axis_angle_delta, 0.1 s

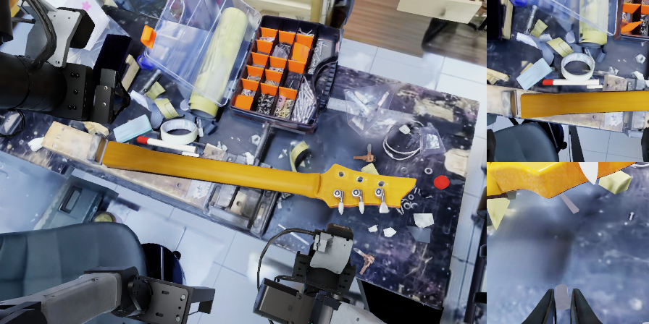R 183 -33 33, 84 -5 -54, -5 -100 1, 13. L 278 350 314, 45 -2 -89, -2 -100 1, 98. Camera 70 40 721, 32 16 -93, 20 -97 -10

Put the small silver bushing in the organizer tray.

right position: 1.8 3.1 5.6; rotation: 0.63 0.77 -0.11 5.4; gripper: 0.7
left position: 0.0 0.0 0.0; gripper: 9.8
